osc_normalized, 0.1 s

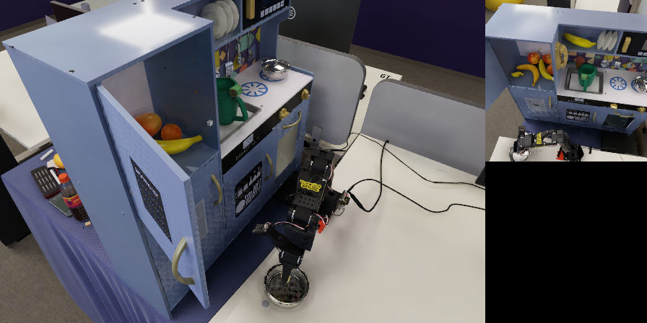R 268 61 59, 33 6 -94, -92 -19 -34, 22. Camera 629 206 751, -60 -43 -68, -58 81 0

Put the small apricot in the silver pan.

[-0.003, -0.002, -0.056, -0.005, 0.023, 0.000, 1.00]
